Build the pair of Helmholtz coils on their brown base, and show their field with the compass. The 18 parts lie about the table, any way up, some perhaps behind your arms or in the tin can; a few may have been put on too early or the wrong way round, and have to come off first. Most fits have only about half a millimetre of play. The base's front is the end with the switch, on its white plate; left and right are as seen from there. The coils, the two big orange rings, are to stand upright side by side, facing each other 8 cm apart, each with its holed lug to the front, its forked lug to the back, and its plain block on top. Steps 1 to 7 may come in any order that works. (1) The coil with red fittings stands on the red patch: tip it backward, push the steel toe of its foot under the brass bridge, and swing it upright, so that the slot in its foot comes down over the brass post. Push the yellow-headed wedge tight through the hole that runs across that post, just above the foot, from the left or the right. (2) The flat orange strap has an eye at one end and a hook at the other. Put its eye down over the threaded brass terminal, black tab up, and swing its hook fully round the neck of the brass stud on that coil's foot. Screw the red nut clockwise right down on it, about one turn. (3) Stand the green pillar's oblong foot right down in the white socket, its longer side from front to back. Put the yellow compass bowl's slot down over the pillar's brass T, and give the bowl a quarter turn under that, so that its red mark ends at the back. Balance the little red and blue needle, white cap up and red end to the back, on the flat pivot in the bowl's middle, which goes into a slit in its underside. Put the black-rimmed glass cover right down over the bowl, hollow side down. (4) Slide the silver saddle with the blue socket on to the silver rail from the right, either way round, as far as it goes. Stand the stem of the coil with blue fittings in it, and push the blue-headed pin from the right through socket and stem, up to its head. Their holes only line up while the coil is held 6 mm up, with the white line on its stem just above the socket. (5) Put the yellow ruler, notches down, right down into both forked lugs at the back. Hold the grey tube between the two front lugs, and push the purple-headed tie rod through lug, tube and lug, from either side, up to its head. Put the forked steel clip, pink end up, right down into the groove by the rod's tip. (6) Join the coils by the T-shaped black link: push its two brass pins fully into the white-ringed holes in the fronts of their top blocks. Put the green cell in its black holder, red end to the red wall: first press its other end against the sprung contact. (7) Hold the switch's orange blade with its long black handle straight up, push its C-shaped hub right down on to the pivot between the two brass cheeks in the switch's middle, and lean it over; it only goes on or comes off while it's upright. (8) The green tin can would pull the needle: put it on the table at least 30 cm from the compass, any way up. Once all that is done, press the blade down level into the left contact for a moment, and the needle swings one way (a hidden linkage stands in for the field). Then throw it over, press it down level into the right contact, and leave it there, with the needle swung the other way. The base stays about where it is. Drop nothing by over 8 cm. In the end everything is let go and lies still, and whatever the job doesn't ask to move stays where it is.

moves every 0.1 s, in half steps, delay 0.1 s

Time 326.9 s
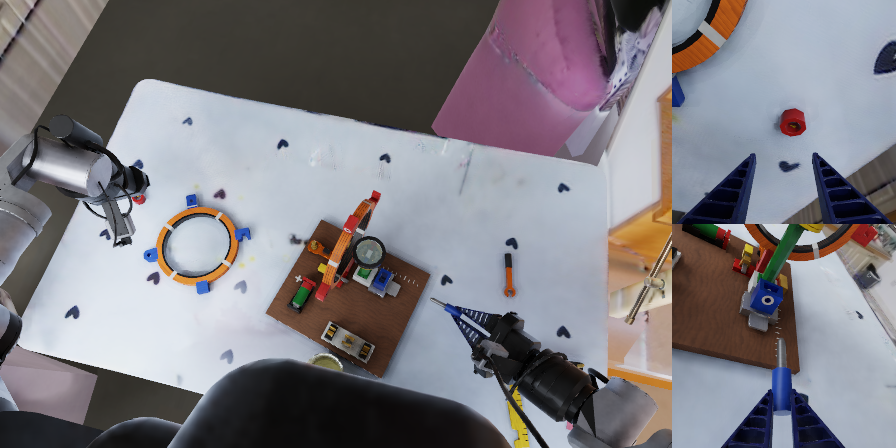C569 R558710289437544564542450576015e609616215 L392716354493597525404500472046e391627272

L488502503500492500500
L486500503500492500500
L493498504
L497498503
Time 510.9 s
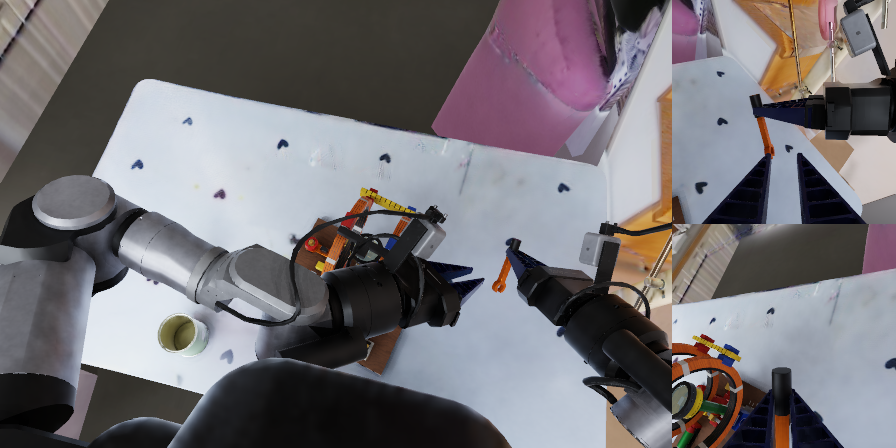C569 R572668305471549582589545505013e612597194 L553653290589535530544454423022e429621294

R475448483517500512490
R477454483515502511490
R483466488513502509490
R487472489510500508490
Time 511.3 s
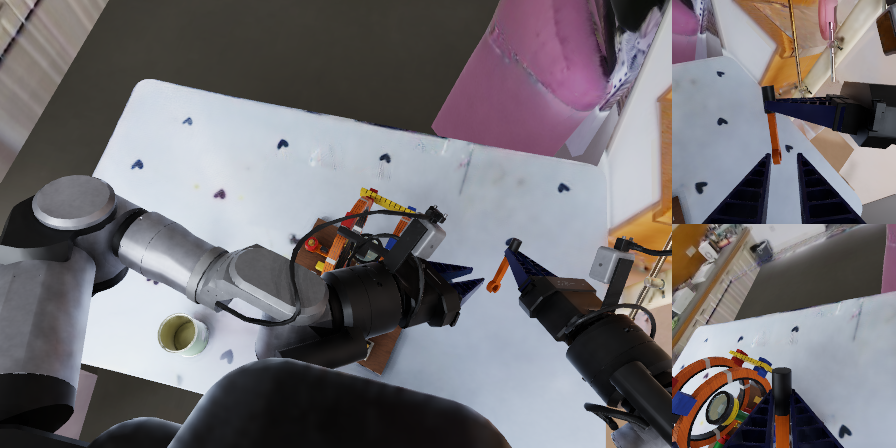C569 R568658302468537587586551510013e610600185 L553653290589535530544454423022e429621294

R489476490510500506490
R490480492507500504490
R490484494505500505490
R491486496505500503490
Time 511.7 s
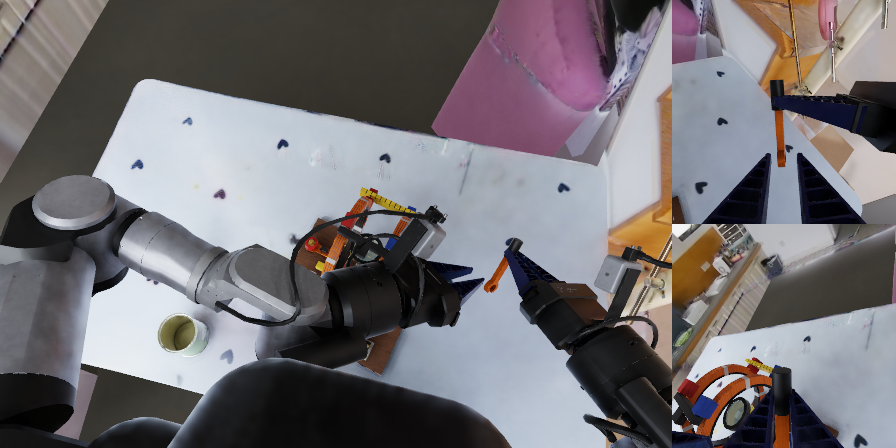C569 R566654301467531589584553513013e609603180 L553653290589535530544454423022e429621294

R493490496505500503490
R495490495
R495490495503500503490
R493490496505500503490
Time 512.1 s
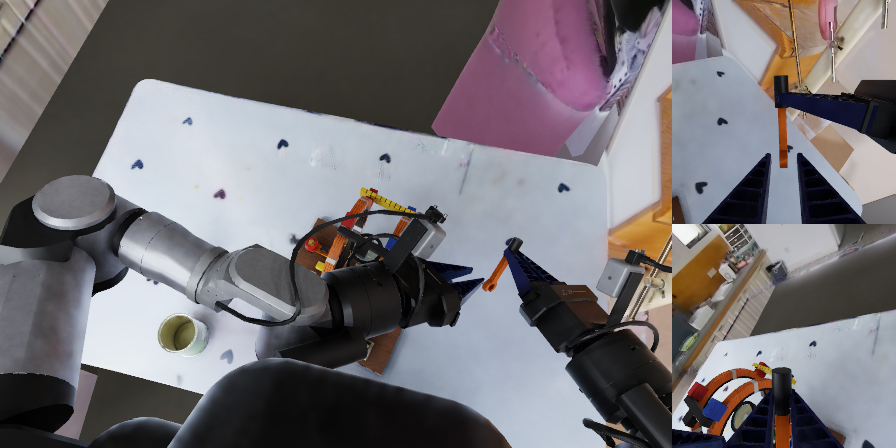C569 R565652301467528590583554514013e608604179 L553653290589535530544454423022e429621294

R495494495
R497498497
hold
hold
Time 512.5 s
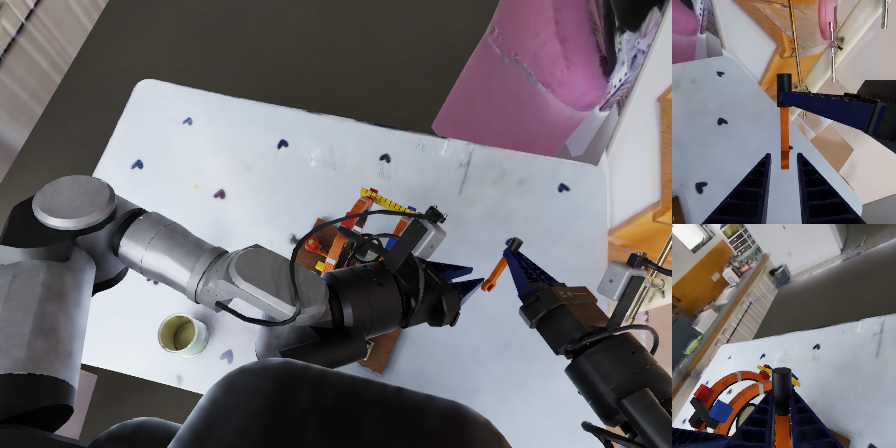C569 R564651300467527590583554515013e607605177 L553653290589535530544454423022e430621294

hold
L520506506
L534510513
L532510515500502500500
L526510512
L521510509
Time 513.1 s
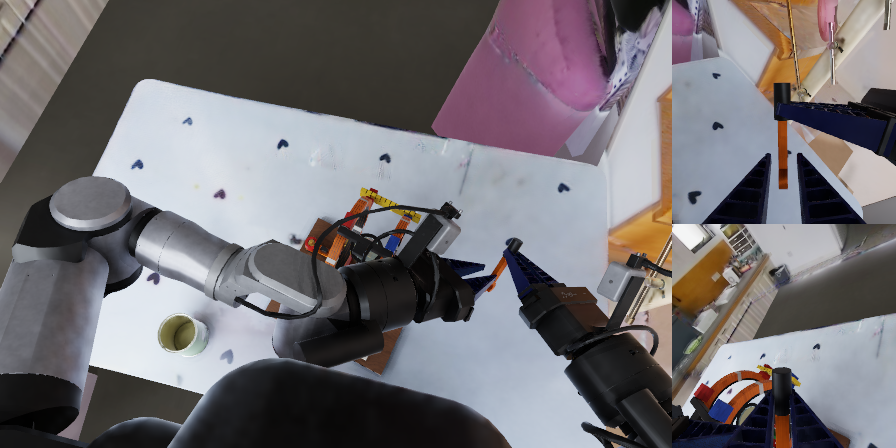C569 R564651300467527590583554515013e607605177 L559655293589535529543453423022e434622294

L518508506
L512506505
L509504504
L509504504
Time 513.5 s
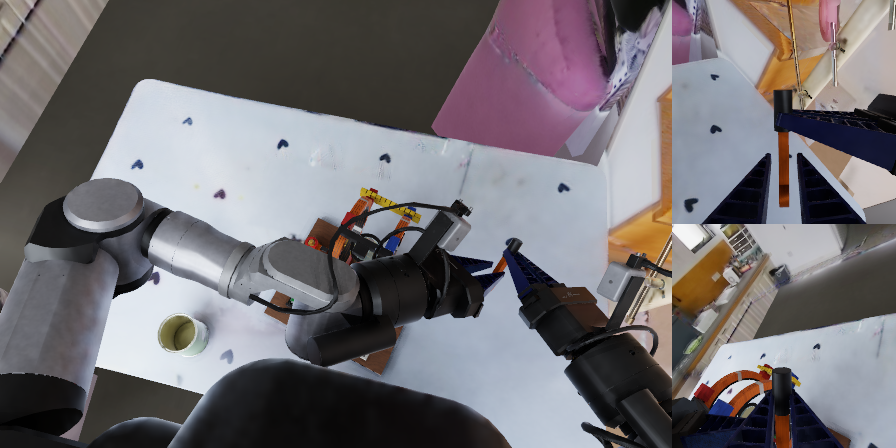C569 R564651300466527590583554515013e607605177 L562656293589535529543453423022e437623294

L511504504
L511504504
L511504504
L507504503
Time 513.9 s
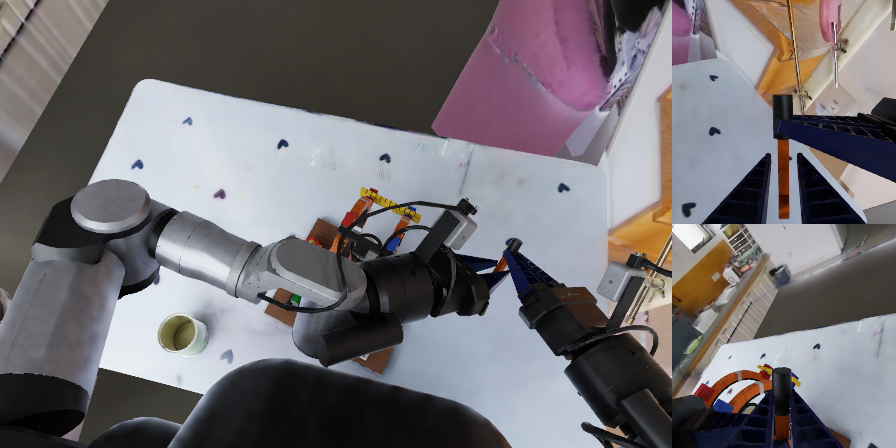C569 R564651300466527590583554515013e607605177 L564657294589535529543453423022e438623294

L502502501500500502478
L500502502502500501478
L500500502502500500490
L500500500500500500493
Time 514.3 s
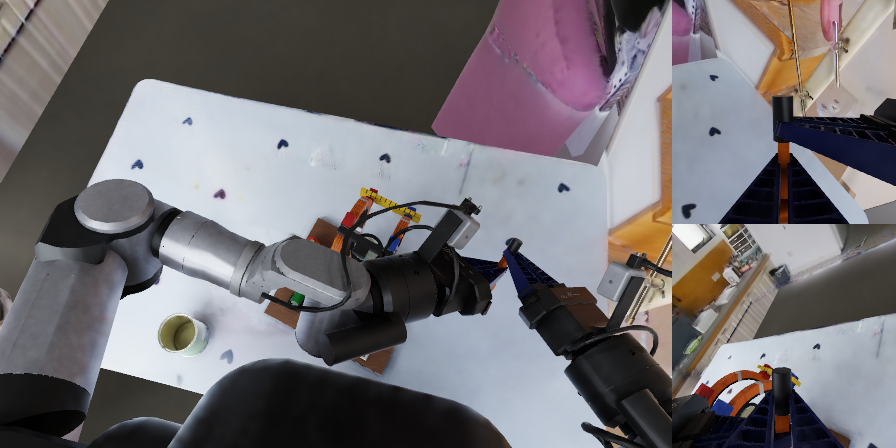C569 R564651300467527590583554515013e607605177 L565657294589535529543454422007e439623294

L500500500500500500493
L500500500500500500493
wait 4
R500498500500500500514
R500498500500500500514
R500500500500500500511
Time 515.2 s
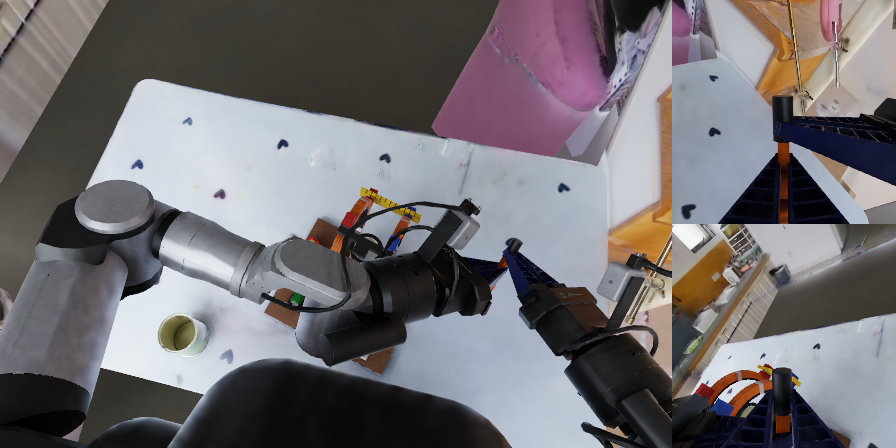C569 R564651300466526590583554515025e607604177 L565657294589535529543454423008e439623294

hold
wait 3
R509494477
R518488453
R503494436504492499500 L479506480501510496493
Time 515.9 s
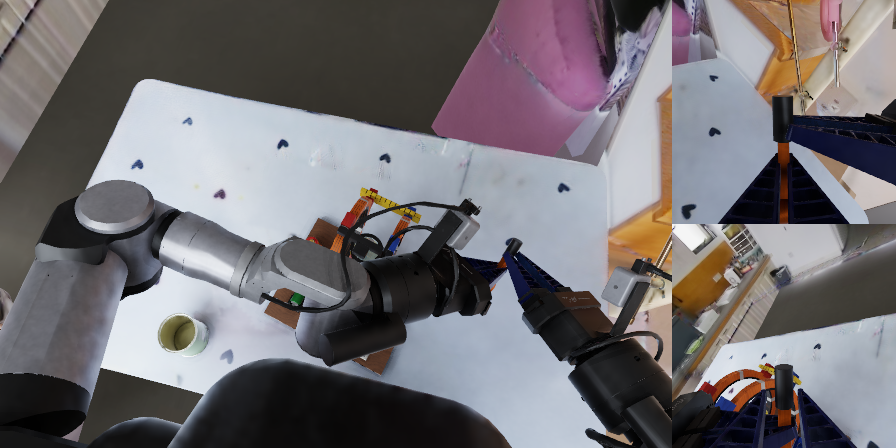C569 R566649296466526591582554515025e606601174 L565657294589535529543454423008e437624294

R487502429508486500500 L458512461504520491493
R490508451504490499500 L464514468503514495493
R488514460504490499500 L465514465501514494493
R475512455510484500500 L456512455504520489493
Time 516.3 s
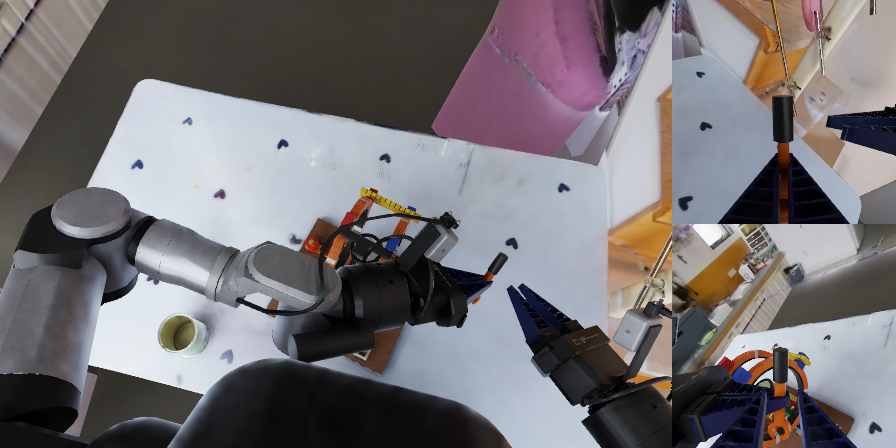C569 R563649285458521588581553526025e603594168 L558658287594529519531454417008e428627291

R474518451508484500500 L449520457502520491493
R472518453510484500500 L450520452502520491493
R468520450510482500500 L448520453504522491493
R471518456508484500500 L453520458502520491493
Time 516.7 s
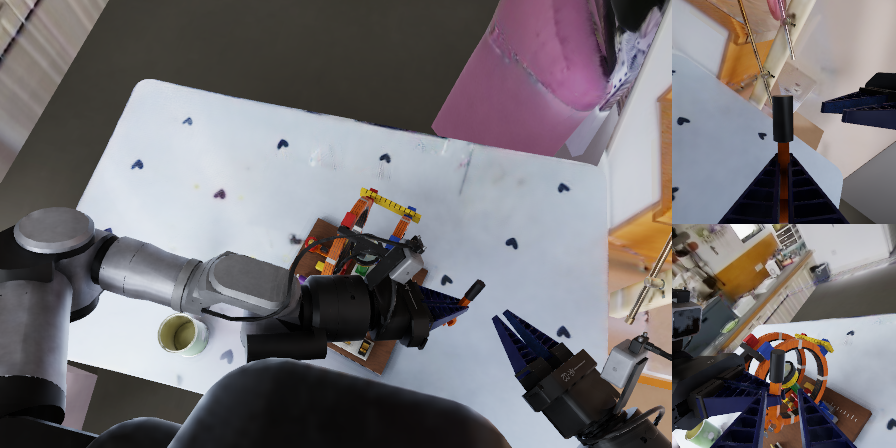C569 R556652274447514584577550540025e603594168 L547662278597522504514455412008e415631286

R467518458510482498500 L452518462504520489493
R459520458512480499500 L448522461504522489493
R465520463510484500500e497530495 L452526470503518493493
R461524466510484500500e494538493 L454524470504518491493
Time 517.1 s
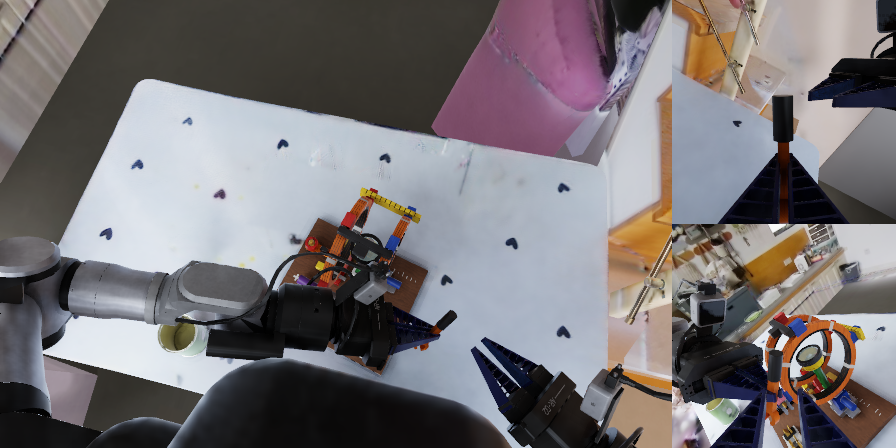C569 R548656266436508577571546554025e603598168 L538666270598515490497456410008e405635278

R453526466512482499500 L448526465505522488493
R458522471510484500500 L454526472502518491493
R455524474510484500500 L455526476503518493493
R448530473512482499500 L449530469504522491493
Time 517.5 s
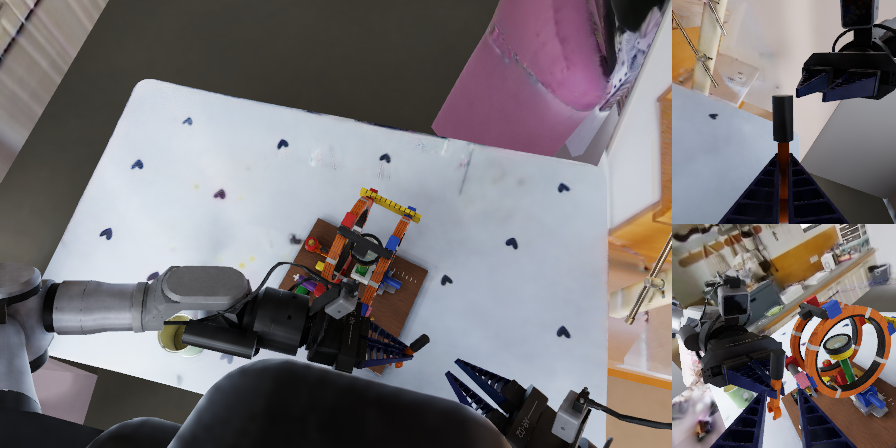C569 R539661259427503569564541565025e602606168 L529670262597507475480460411008e400638271

R456526478510486500500 L455530476504518491493e488522466
R458524481508486500500 L460528479504516491493e495522470
R457524482508486500500 L460524481502516491493
R461522485508488500500 L463526484503514493493
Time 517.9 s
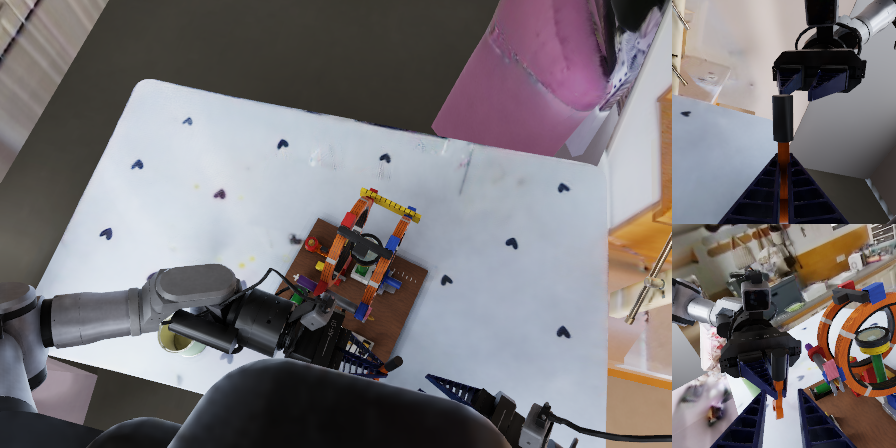C569 R530666254420499561556536575025e601614169 L519675257592501462465465413008e399641267

R470518487506490501500 L474520486501512496493
R477514489504492499500 L479516489501510498493
R482512492504494499500 L481512488501508498493
R484510494504496499500 L483512490501508498493
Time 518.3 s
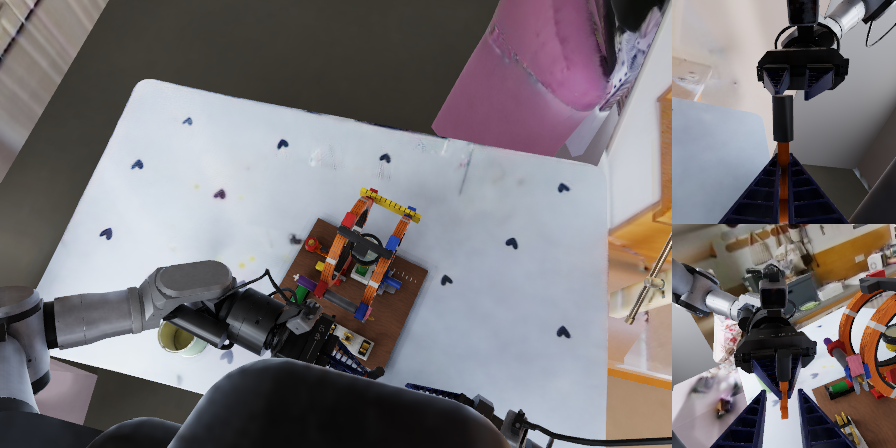C569 R524669252417497556552533579025e600619170 L515678255589499455457467416008e400642266

R486508495504496499500 L487510491501506498493
R489506496 L490510492501504498493
R491506498502496500500 L490508492500504498493
R491506496 L490508492500506498493
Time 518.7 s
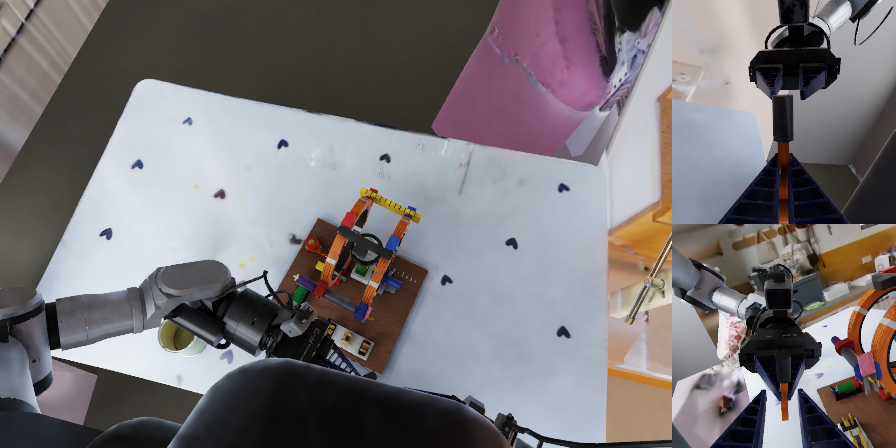C569 R522671251416496553550532581025e599621171 L512680253588497452454469417008e400643266

R491506496502496500500 L490508494
R493506496 L492506494502504500493
R498502499 L495504495
R498500500 L497504497
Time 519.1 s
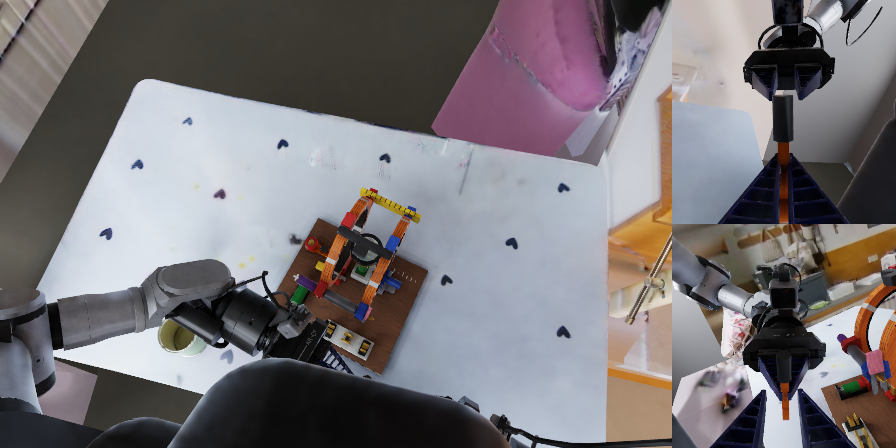C569 R520672250415495552548531582025e599622171 L511680252586497450451470418008e401643266

hold
hold
hold
hold
hold
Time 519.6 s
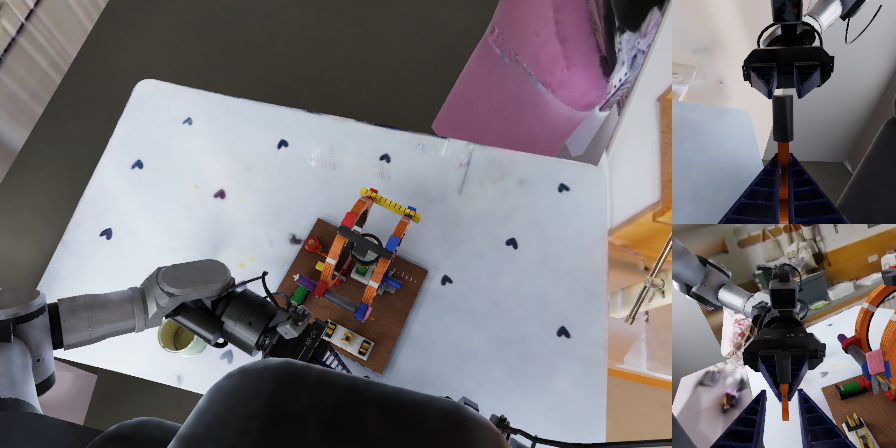C569 R520672250415496552548531582025e598623171 L511681252586497450451470418008e401643266

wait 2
R484500510502500500500
R472500519
R471496517
R479496513
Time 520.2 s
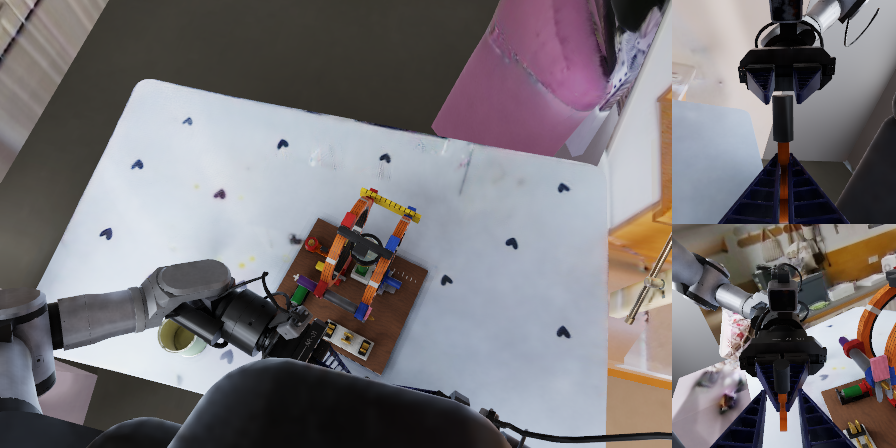C569 R516672253415495552548530582026e598625172 L511681252586497450451470418008e401643266

R482498510
R484498510
R489498507
R491498506
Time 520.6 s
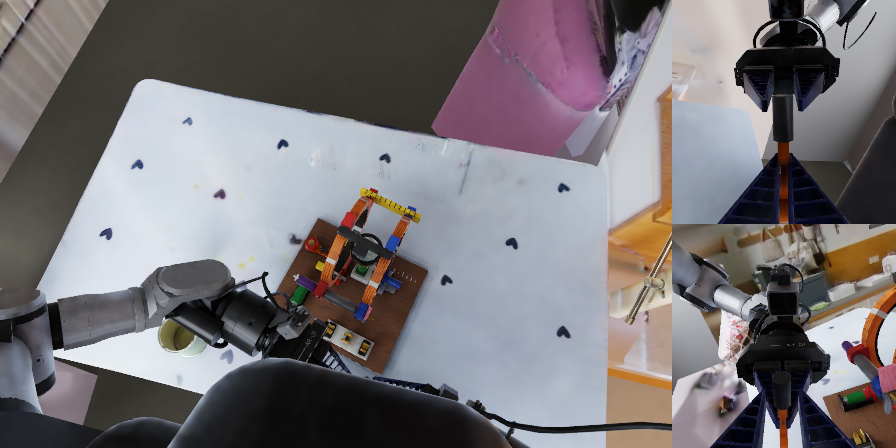C569 R513671255415495552548530582026e597627173 L511681252586497450451470418008e401643266

R491500506
R489500507
R489500505
R489498505
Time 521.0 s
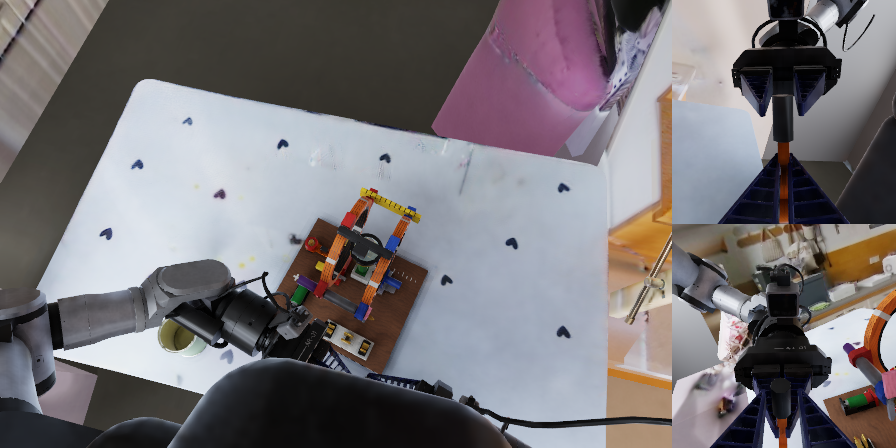C569 R511671256415495552548530582026e597628174 L511681252586497450451470418008e401643266

R495498503500498500475
R499500502500498500475
R502502500500500500487
R502500500500500500488
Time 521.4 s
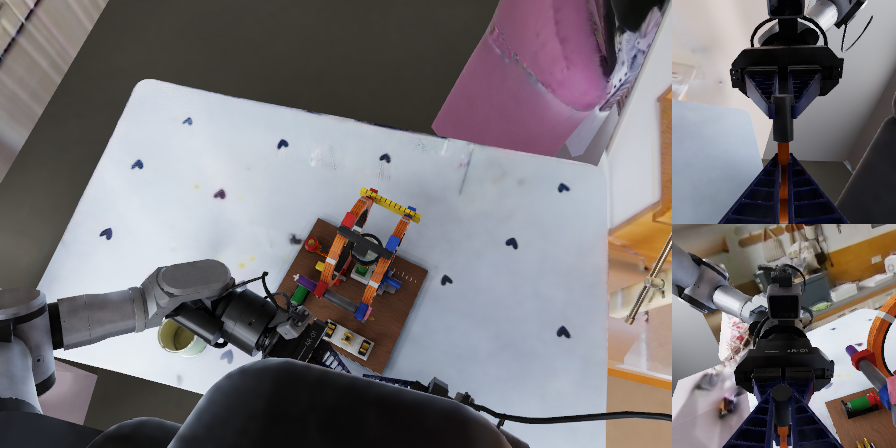C569 R510671256414495551548530583013e597629175 L511681252586497450451470418008e401643266

R502500500500500500488
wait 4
L500498500500500500514
L500500500500500500514
L500500502500500500511
hold
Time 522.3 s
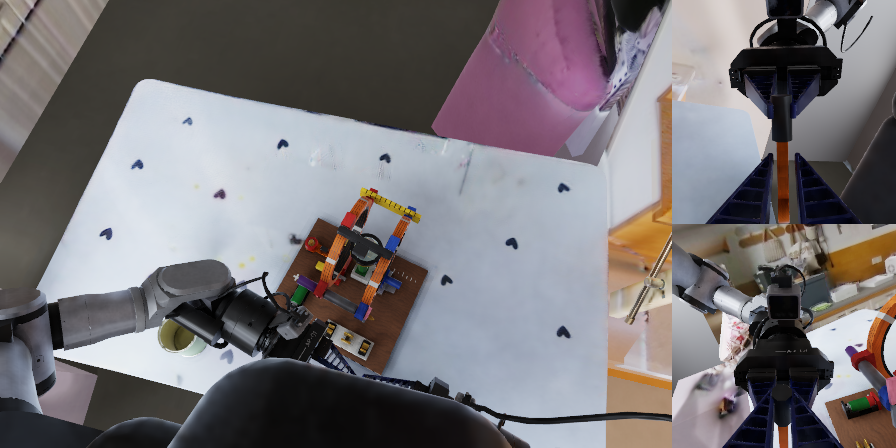C569 R510671256414495551548530583013e597629175 L511681252586497449451470418020e401643266

hold
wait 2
L475500514
L449502529
L438506541505496503500
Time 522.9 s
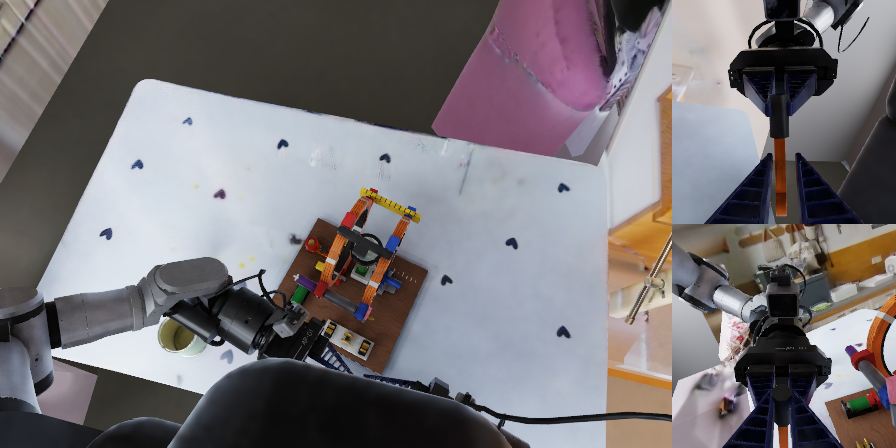C569 R510671256414495551548530583013e597629175 L506681254586497449450470419020e399641266

L440504541507494504500
L461500528505496503500
L463498527509494502500
L451498534515490505500
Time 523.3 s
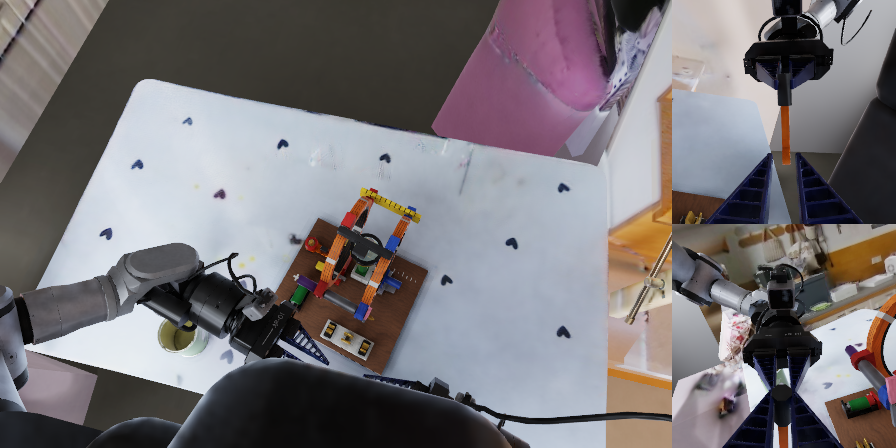C569 R510671256414495551548530583013e597629175 L497681261588501452454473415020e392636265

L440498541516488506500
L443496538516488506500
L442496541518488506500
L442498541518488506500
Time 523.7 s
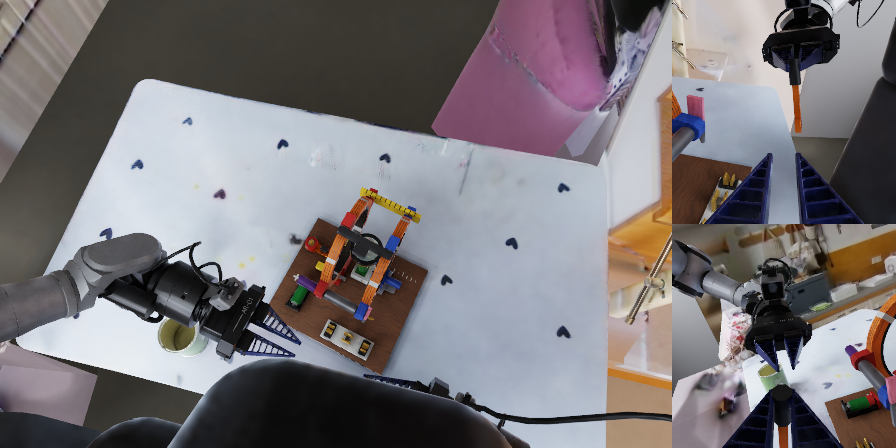C569 R510671256414495551548530583013e597629175 L484681269591511460463482409020e385628263

L442498541518488506500
L440496541518488508500
L440496541516488508500
L442498541516490506500
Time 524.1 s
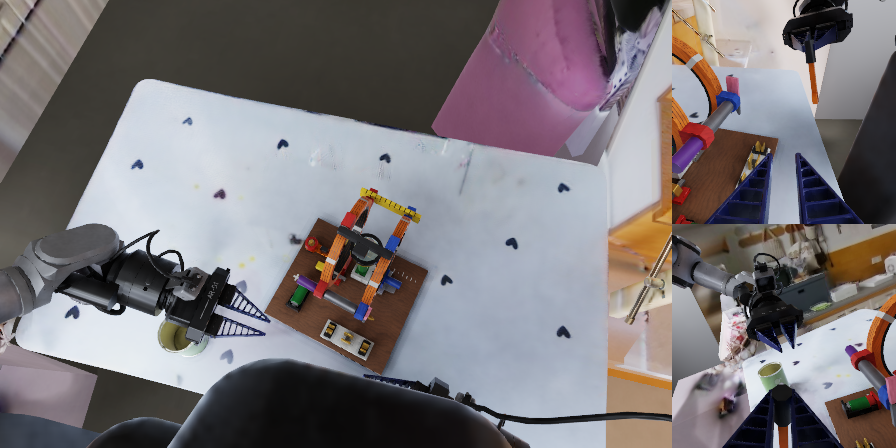C569 R510671256414495551548530583013e597629175 L472680278593520470471493405020e379619260

L440498541518490506500
L456500531514490505500
R496522517504498493490 L480500511505496503500
R490544535508496484490
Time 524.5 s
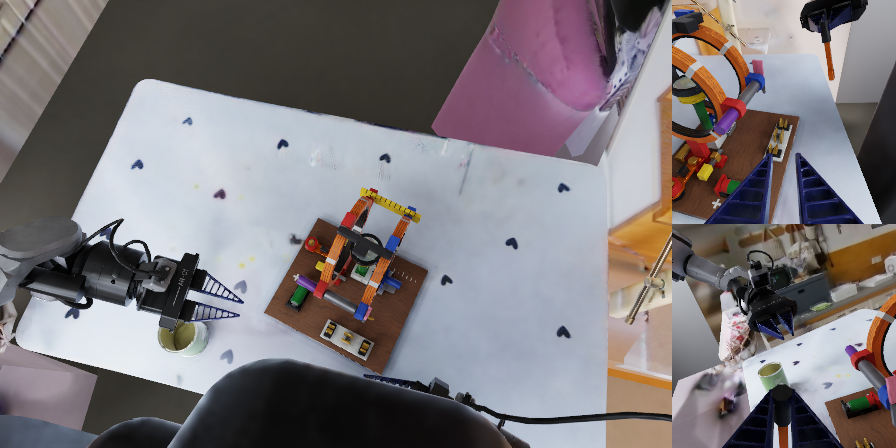C569 R510673257414497551548529583013e597630177 L464680283594525477476500403020e376614258

R489552550511496479490
R489552550511494479490
R489542542508494482490
R491540539508496484490
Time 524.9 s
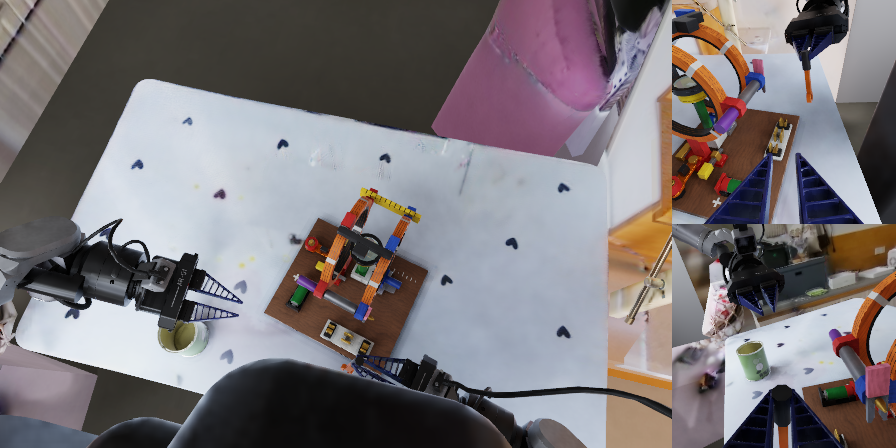C569 R508684266412506548548516586013e596636185 L464680283594526477476500403020e376614258

R490540537508496484490
R492536535509496486490
R492526529507496488490
R493522522506498490490
